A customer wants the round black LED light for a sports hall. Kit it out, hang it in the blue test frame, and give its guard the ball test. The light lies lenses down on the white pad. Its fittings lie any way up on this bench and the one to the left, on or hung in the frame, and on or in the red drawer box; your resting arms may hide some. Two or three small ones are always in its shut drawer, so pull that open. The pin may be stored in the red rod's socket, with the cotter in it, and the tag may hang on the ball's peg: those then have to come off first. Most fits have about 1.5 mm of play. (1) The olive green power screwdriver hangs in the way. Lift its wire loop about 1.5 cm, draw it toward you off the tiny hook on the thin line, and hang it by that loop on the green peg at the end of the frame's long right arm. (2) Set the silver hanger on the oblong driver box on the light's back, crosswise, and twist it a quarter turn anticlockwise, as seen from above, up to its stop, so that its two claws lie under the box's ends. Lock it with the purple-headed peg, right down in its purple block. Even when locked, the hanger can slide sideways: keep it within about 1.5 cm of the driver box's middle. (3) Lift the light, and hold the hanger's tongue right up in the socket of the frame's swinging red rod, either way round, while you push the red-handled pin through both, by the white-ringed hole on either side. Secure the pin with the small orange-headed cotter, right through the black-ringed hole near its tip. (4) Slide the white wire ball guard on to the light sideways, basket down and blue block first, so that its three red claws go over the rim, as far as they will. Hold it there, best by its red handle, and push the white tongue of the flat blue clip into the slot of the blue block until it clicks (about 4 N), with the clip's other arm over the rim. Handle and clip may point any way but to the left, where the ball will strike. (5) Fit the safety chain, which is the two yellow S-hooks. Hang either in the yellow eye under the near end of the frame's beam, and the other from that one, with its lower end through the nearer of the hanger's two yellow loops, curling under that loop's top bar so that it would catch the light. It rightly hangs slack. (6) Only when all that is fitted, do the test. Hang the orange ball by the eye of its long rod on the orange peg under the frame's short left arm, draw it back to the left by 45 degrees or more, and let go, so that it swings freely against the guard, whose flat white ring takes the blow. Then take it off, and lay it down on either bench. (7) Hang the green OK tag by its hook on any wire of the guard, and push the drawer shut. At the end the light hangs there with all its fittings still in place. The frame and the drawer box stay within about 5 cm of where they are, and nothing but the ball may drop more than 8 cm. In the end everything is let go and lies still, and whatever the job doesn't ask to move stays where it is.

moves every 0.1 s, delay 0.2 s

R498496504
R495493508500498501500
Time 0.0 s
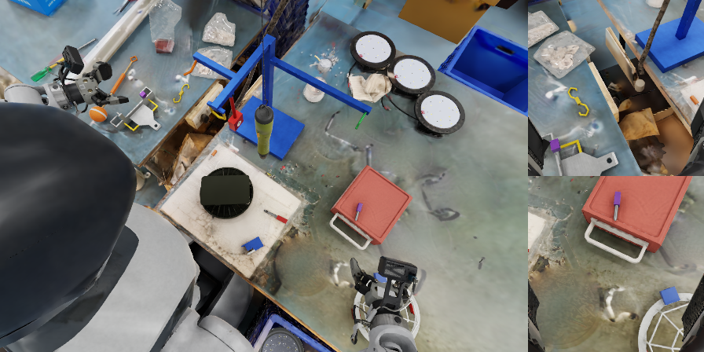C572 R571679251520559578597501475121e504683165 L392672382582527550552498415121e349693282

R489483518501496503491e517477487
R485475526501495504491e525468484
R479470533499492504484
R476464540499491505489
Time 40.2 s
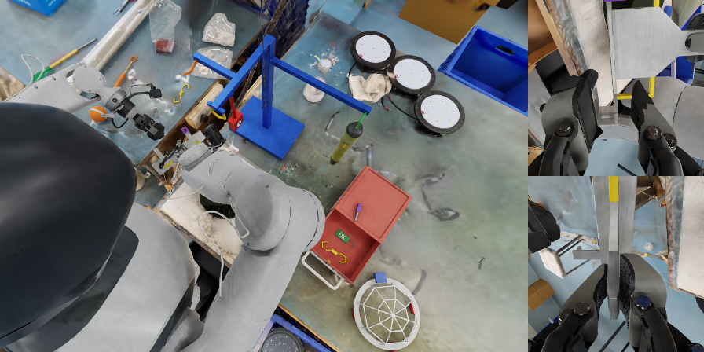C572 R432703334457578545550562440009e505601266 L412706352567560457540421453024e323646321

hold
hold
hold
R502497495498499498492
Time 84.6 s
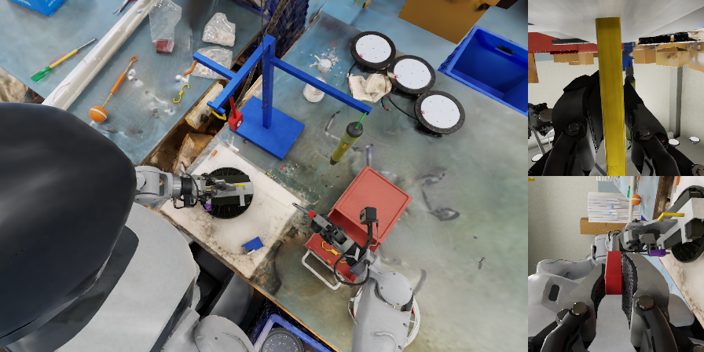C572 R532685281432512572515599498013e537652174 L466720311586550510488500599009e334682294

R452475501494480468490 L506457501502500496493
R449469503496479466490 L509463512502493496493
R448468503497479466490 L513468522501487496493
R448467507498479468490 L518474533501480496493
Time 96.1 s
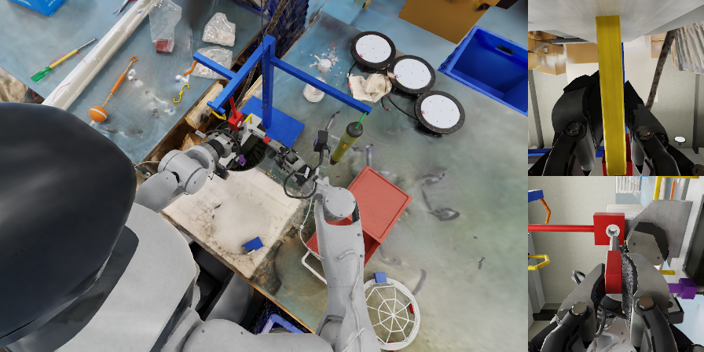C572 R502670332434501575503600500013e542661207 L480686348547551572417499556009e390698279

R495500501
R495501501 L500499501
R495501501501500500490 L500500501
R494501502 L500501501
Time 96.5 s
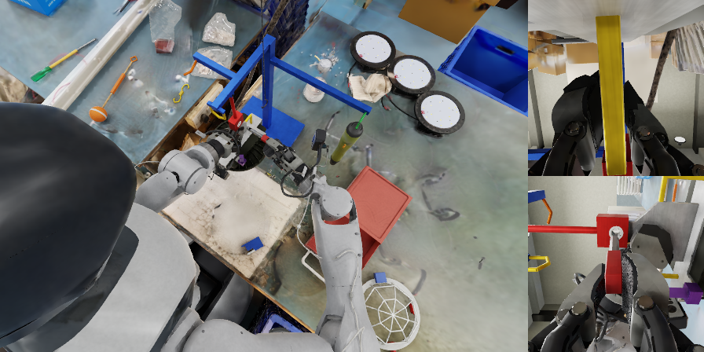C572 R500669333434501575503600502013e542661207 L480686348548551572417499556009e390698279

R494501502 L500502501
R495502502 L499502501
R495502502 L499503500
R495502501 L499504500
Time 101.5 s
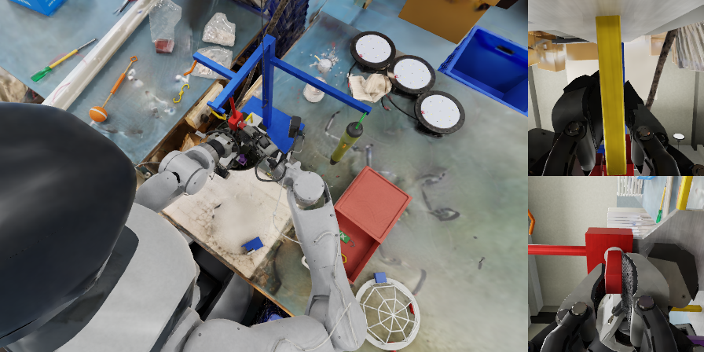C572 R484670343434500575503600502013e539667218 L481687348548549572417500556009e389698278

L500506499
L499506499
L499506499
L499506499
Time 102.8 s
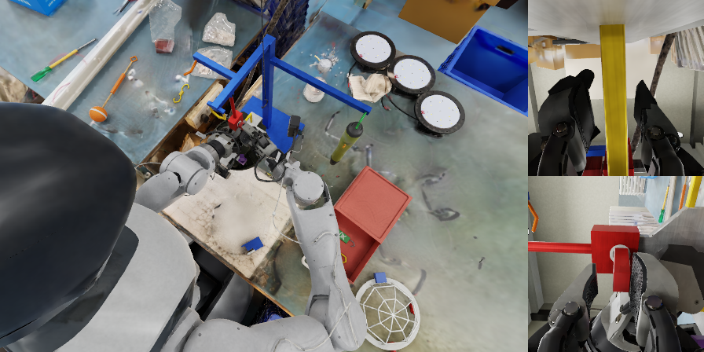C572 R483669343434499575502600504027e539667218 L481687349548549573417500555030e388699278

R501502500
R501502500
R501502500
hold
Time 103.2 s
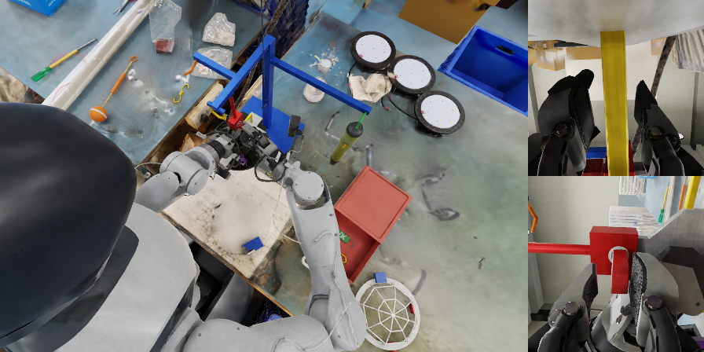C572 R483669343434499575502600503027e539667218 L481688348548549572417500555030e388699278

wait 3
R504500496 L496499496500501499500
R508500491 L492499493500503497500
R518500480 L486502484497506493500
R526500472 L482506476494509489500
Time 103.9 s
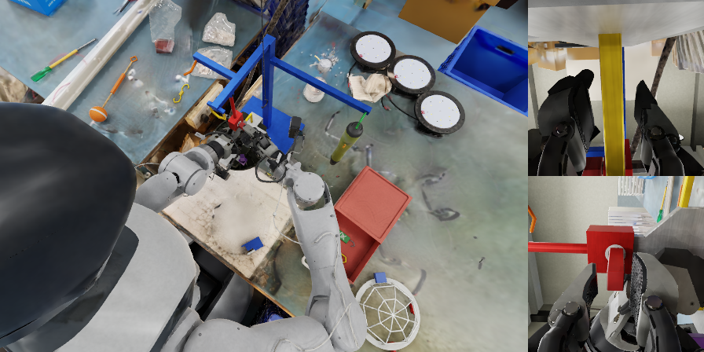C572 R484670342434500575503600503027e539666216 L480688347550549571418502557030e386699277

R535505463 L485499474495513487500
R538509457 L489491475496517486500e453494484
R542514453 L488487479497520486500e454491491
R543515452e498489457 L485488483498521487500
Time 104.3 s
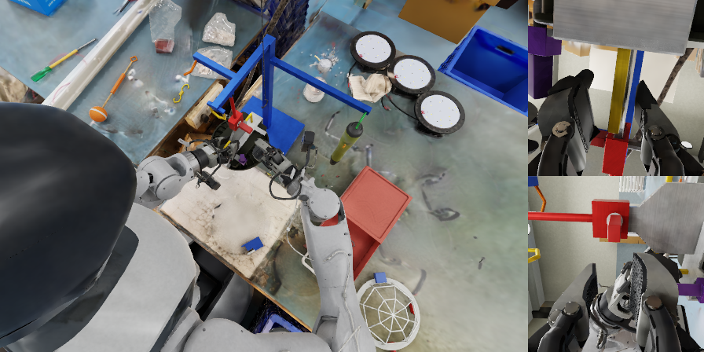C572 R495671329433499574502600504027e541663204 L476687337570543557431520569030e370698272

R544516451499501499505e496489460 L478493489499519489500
R545517452499502500505 L473499493500517490500
R544517452 L472505496503512487500
R543517451 L474509498505508484500
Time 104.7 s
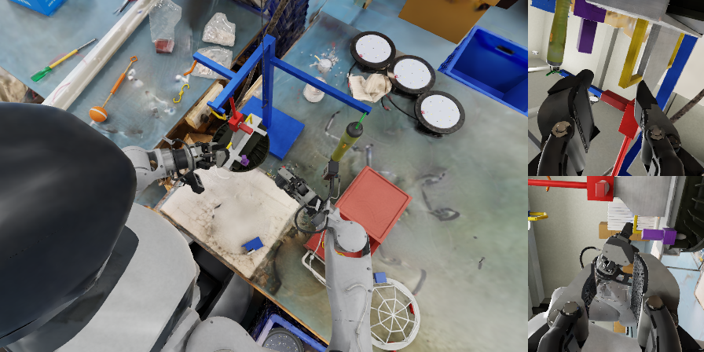C572 R511676309433499574502600504030e541658188 L471682329592527529462534586030e351693270

R540515456 L477518501511512490500
R537514461 L481521506519516496500
R529510469 L482521512525519501500
R523509476 L483520514529521504500
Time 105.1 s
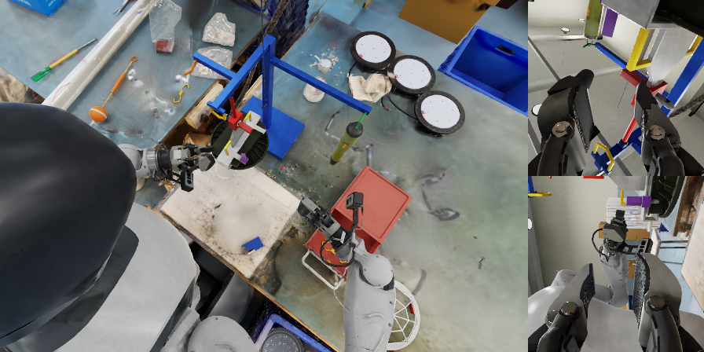C572 R526683290433499575502600503031e539651179 L461685327599506512487526596030e338686270

R514505484 L483519517531521506495
R510503490 L484519517531521506495e487479562
R504501496 L485518518531521506495e487471567
R502500499 L485522515531523507500
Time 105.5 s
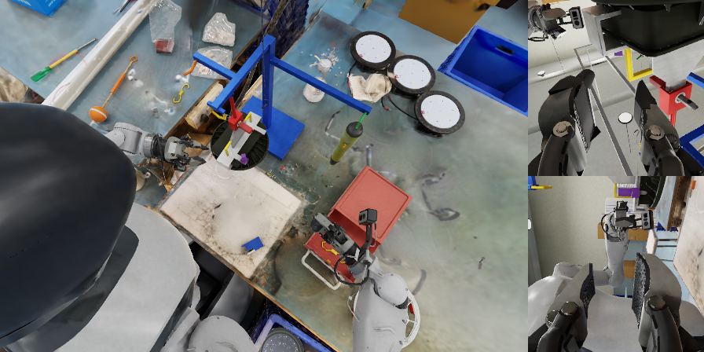C572 R534686282434500575502600503031e539649177 L455693331598511483518485597028e334683288

L488522516530523507500
L489523518530523507500e506465556
L491523519530524507500e512467552
L490526520531524509500
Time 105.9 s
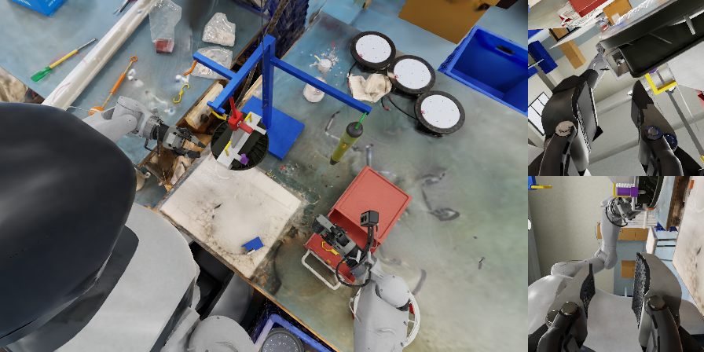C572 R535686281434500575502600502031e539649177 L449702337587531462549449570024e333672311

L494525522530524508500
L496525524529524508500
L499525525529523507500
L500524524529524507500
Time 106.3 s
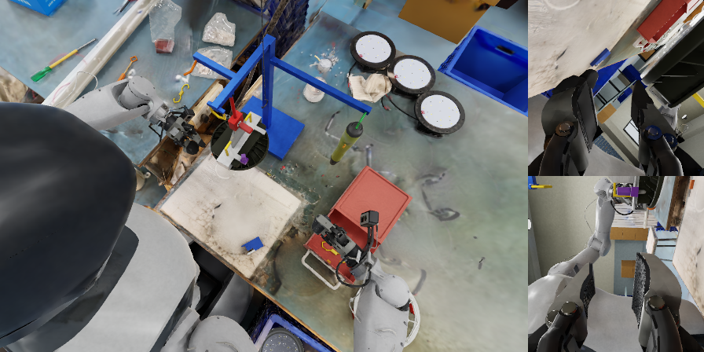C572 R535686281434500575502600503031e539649177 L445713345566559454573435521024e340663328

L500522520525521507500
L501520518522519506500
L500516514518515505500
L500512511514512504500
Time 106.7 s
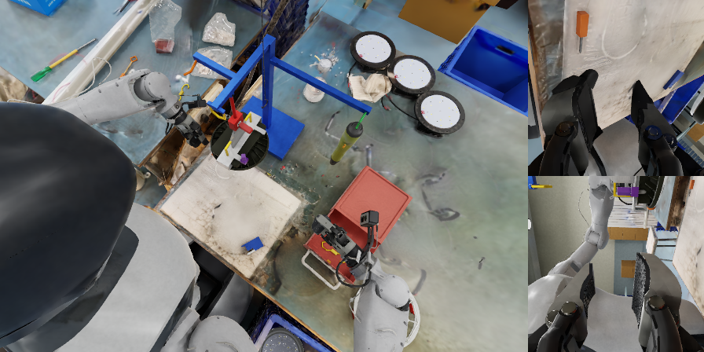C572 R535686281434500575502600503031e539649177 L445724354545582464578444471024e349660335

L500508508509508503500
L500505504506505502500
L500502502503502501500
hold
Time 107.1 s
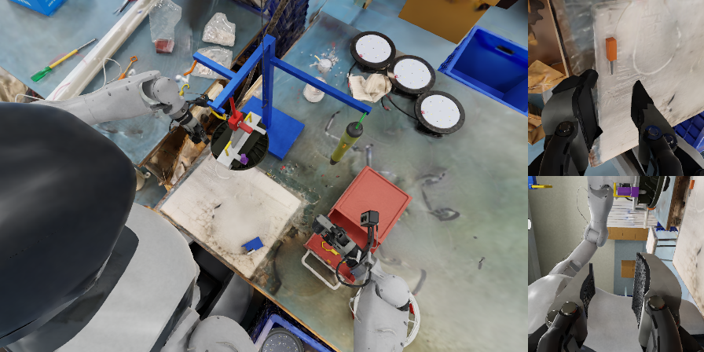C572 R535686281434500575502600503031e539649177 L444728358536589474575455451024e353660338

hold
hold
L502505499
L504511497
L508522493
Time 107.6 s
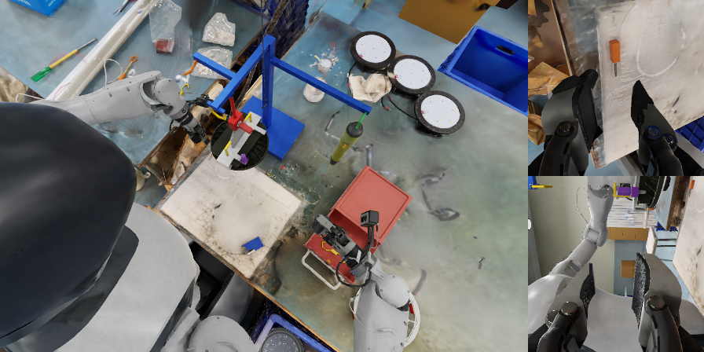C572 R535686281434500575502600503031e539649177 L445729358536590475574456449024e353660338

L510531490500499500500
L510531489
L508527490
L506519494
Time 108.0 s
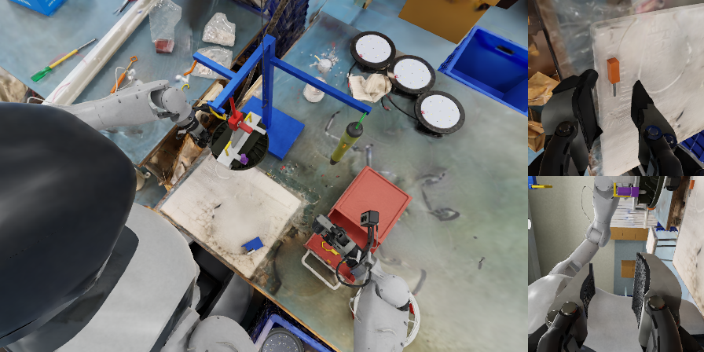C572 R535686281434500575502600503031e539649177 L449738356536590476574456449024e356663337

L503513496
L501507498500500500490
L500503499500500500490
L499502499499500500494
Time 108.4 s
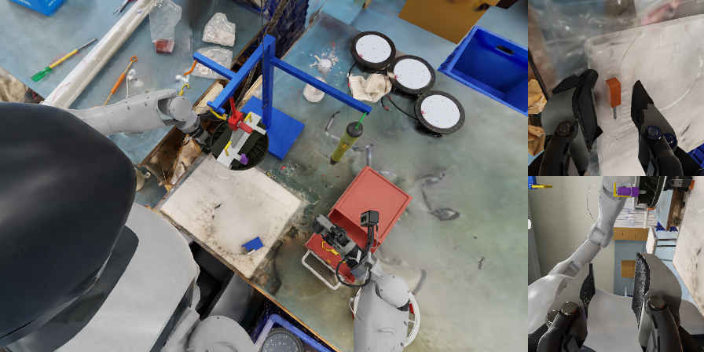C572 R535686281434500575502600503031e539649177 L451744354536590476574456450022e359667336

hold
hold
hold
L500501499
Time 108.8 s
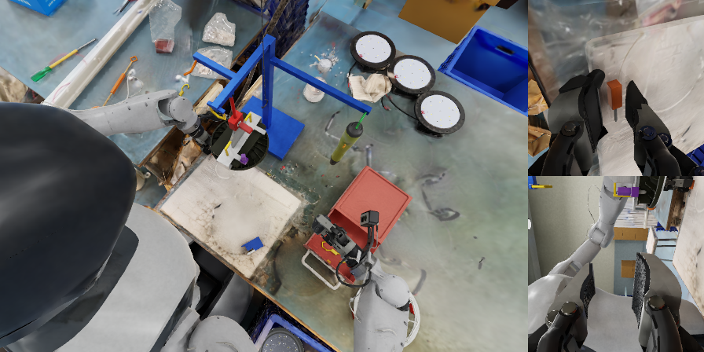C572 R535686281434500575502600503031e539649177 L451745354537590475574456450015e359667336

L500502499
L500502499500500500486
L500502499500500500486
L500501500500500500491
L500501500500500500491
L499501500500500500491
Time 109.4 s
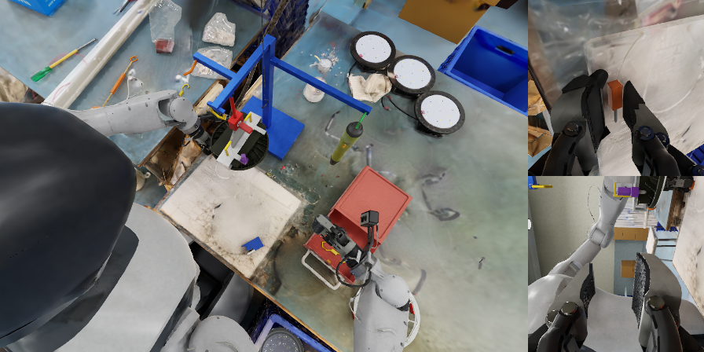C572 R535686281434500575502600503031e539649177 L451745354537590475574456450010e359667336

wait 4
R495499504502501497500 L500495500
R491498507504502495500 L500489500
R478495515508505489500 L492474507504501495491
R469493523511508484500 L485462515509502489491
R455489529515510479500 L472458524514502482491
R449488533517512475500 L464457527517503477491
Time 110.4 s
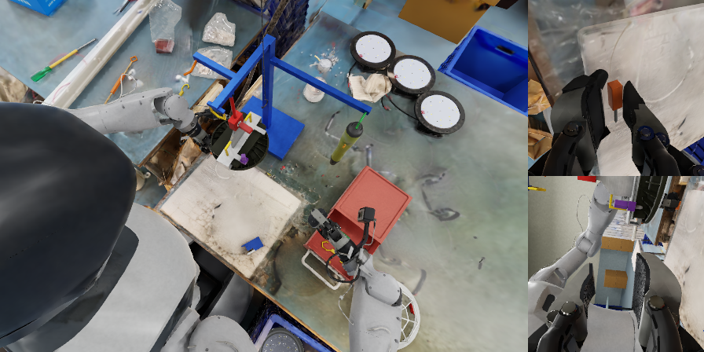C572 R530685287440501580517598511031e539647175 L449738355541588478571454447010e353664335

R442485536520512473500 L460457528519502478491
R439482540522513471500 L463456525519502479491
R435479542524514471500 L473454519518502483491
R434476542525513472500e490557521 L481452515518501486491
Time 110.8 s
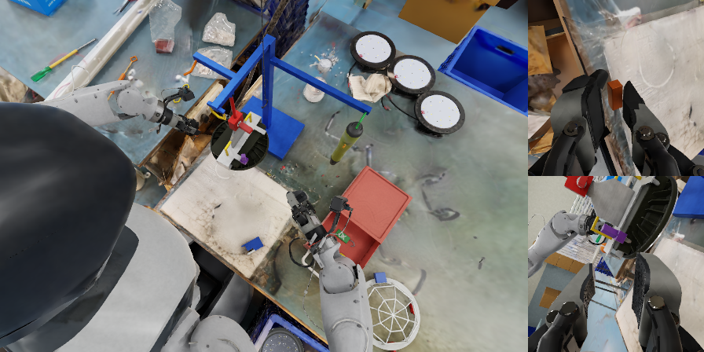C572 R514682300455502589553581524031e538647174 L437720366569573496551448432010e332648329

R436477540523512474500e483569529 L495447508518501487491
R443480539521513477500 L500447506518500489491
R448483535519511479500 L510443500518500490491
R451484531517508482500 L515442497518500492491
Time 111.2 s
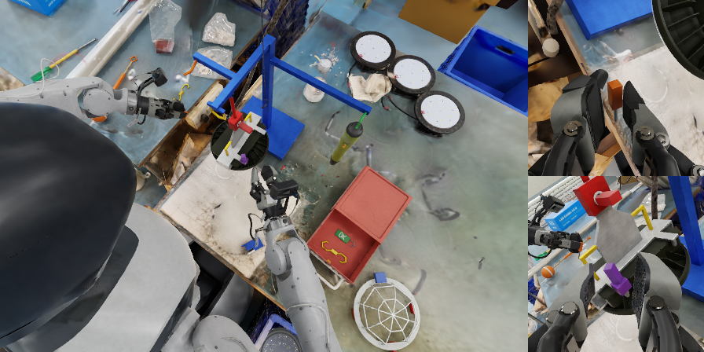C572 R492676318473489596588538529031e534666183 L432699372583554513540458419010e322628324

R463487526513507486500 L523441493518500493491
R469490521510506489500e478527530 L527442492518499493491e502476496
R480494514507504492500e483518520 L532448485516500492491e503490500
R487497509504502496500 L534457481515501493491
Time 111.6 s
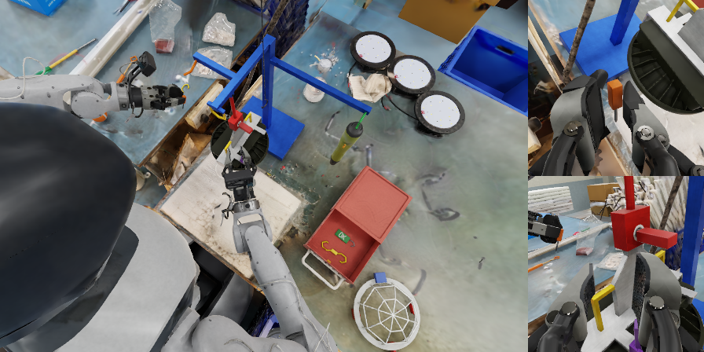C572 R476671330481474595597507521031e526683198 L439676372588538527538475411010e321616321

R494500504 L540466475512501492491
R497499501 L546471471511501491491
L546480468508501492491
L544485468506502492491
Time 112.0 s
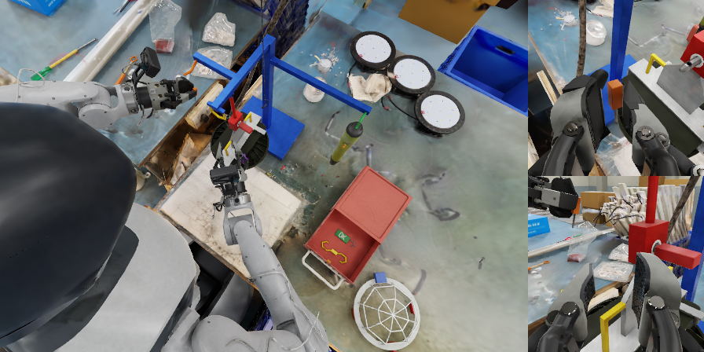C572 R472670333482471594598500519031e522688203 L453661365591523535538491408010e323623323

L536487473505502493491
L529491478503501494491
L520493486502501496491e518530502
L513495490e512520501
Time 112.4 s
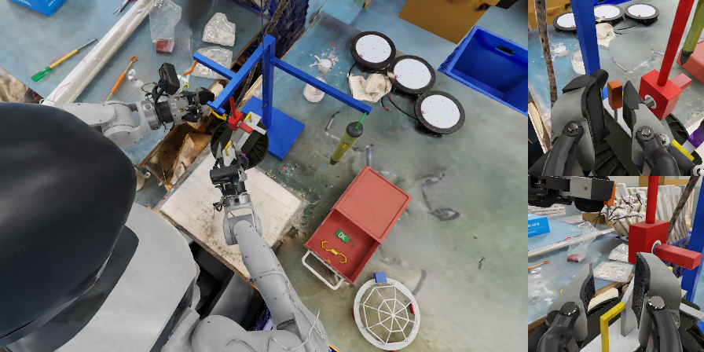C572 R472670333482471594598500518031e522688203 L468656354593512536537497407010e330650327

L505496496
L502497499
L501498500
L500498500
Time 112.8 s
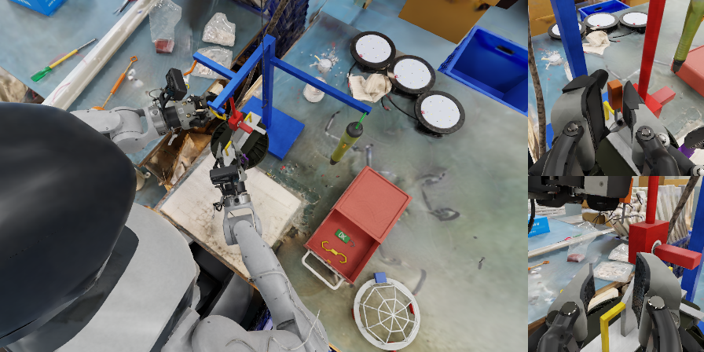C572 R472670333482471594598500518031e522688203 L473655351593510535536497407010e335657328

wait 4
L503502499501501498491
L506506498501501497491
L505509499
L502505499
hold
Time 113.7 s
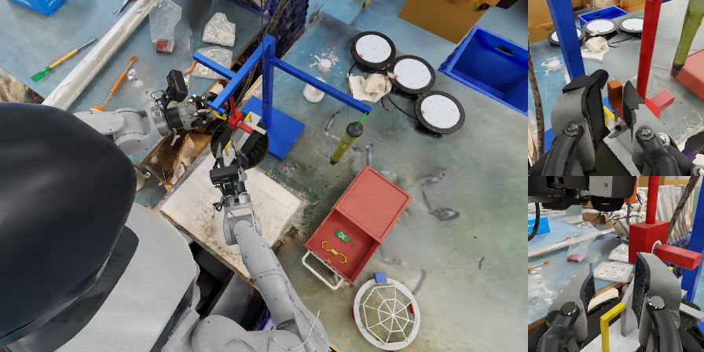C572 R472670333482471594598500518031e522688203 L474656350594506535535497406010e336659327

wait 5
L500503500500501499491
L499504500
L499506500500500498491
L499505500
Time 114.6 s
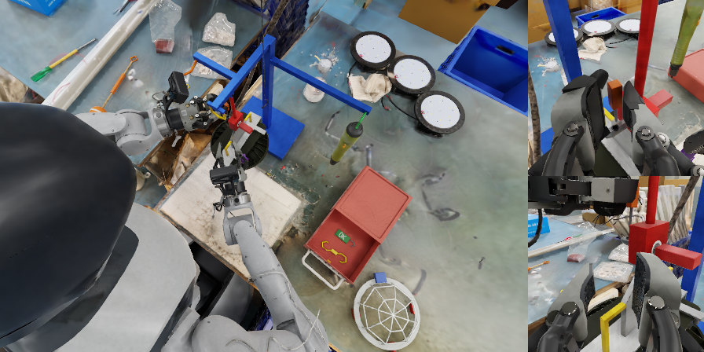C572 R472670333482471594598500518031e522688203 L474657350594505534534497406010e336660327

L499507500
L499505500500501499491
L500506500
L499507501
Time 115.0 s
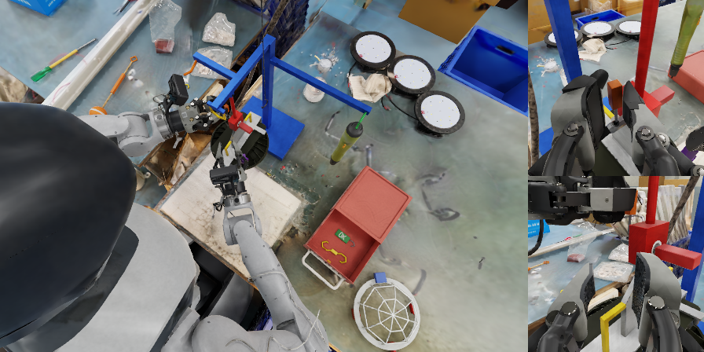C572 R472670333482471594598500518031e522688203 L474659350594503533533496406010e335660326

L500506500
L500507500
L500507500
L500507500
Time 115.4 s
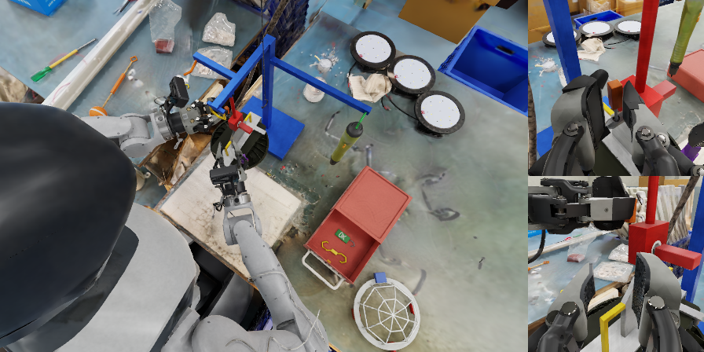C572 R472670333482471594598500518031e522688203 L474661350594503533533496406010e335661325

L500507499
L500507499
L500507500
L500506500
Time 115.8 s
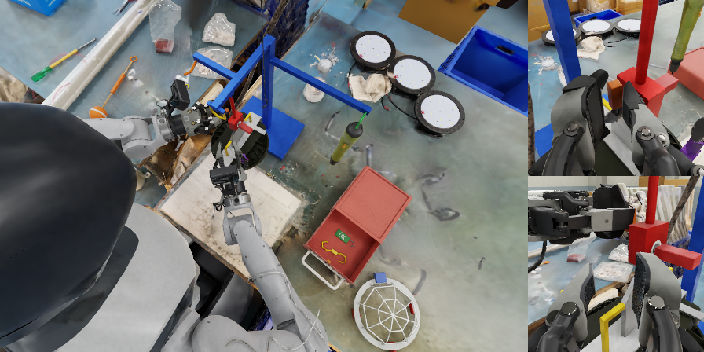C572 R472670333482471594598500518031e522688203 L474664350594503533533496406010e335661325

L499504500
L499504500
L499504500
L500503500
